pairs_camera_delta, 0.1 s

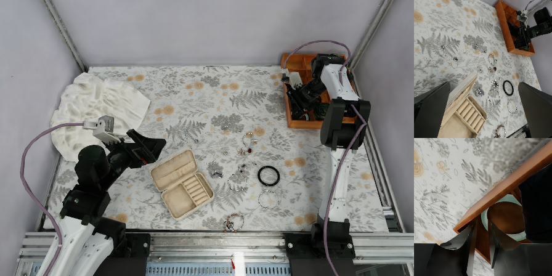R 330 -80 1121, -42 44 79, 72 -38 59, 16. L -160 15 841, 45 -65 61, 72 -14 -68, 92. Camera 971, -2 -51 -86

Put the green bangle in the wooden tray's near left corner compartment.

R: position x=+0 y=-7 z=-11 rotation rx=-0.3 ry=-0.2 rz=+0.1 grip=+7 | L: position x=+0 y=+0 z=+0 rotation rx=+0.1 ry=+0.0 rz=+0.0
